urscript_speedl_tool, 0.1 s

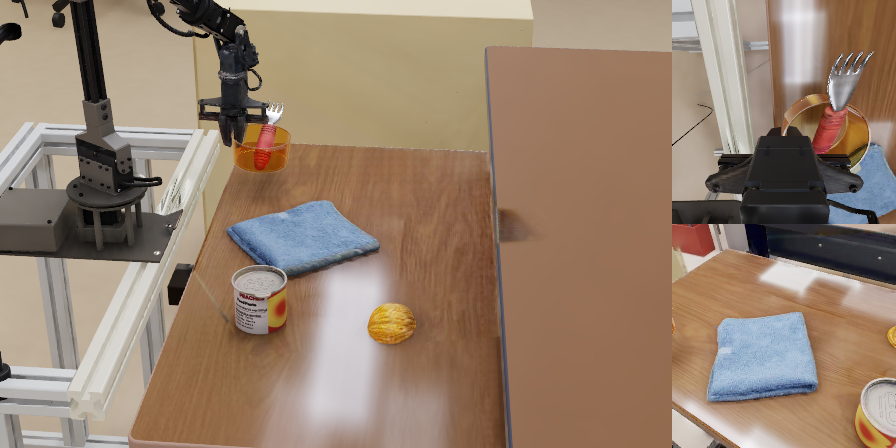R -143 674 1452, -1 100 0, 99 1 -13, 5. Camera 748, 0 49 87, 100 0 0

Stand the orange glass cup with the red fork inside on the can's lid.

speedl(in_tool([-0.007, -0.001, -0.001, 0.00, 0.00, 0.00]), a=5)
rq_move(255)
